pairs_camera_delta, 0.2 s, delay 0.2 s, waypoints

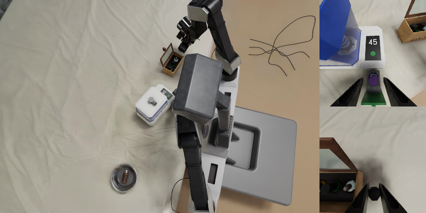R 129 -354 1127, -29 12 95, 50 -82 26, 19. L 95 -25 1005, -26 7 96, 65 -72 23, 40. Camera 1051, 0 -29 -96

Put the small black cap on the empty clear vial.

R: position x=-21 y=+27 z=-38 rotation rx=+1.1 ry=-0.6 rz=+0.7 grip=-14 | L: position x=+0 y=+0 z=-1 rotation rx=+0.6 ry=-0.2 rz=+0.0 grip=+1
